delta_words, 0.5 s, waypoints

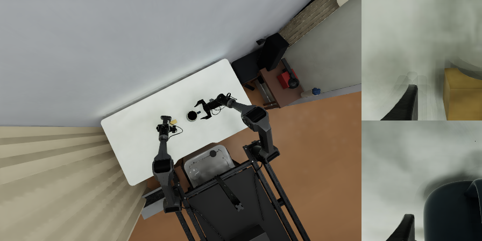R 143 990 122, -58 76 -28, 44 0 -90, 99. L -107 1024 -5, -1 100 0, 100 1 -8, 84. Camera 1048, 0 100 6, 100 0 0

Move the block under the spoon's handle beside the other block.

R right 0 open 1 L down 3 away 1 tipaway 0 close 4
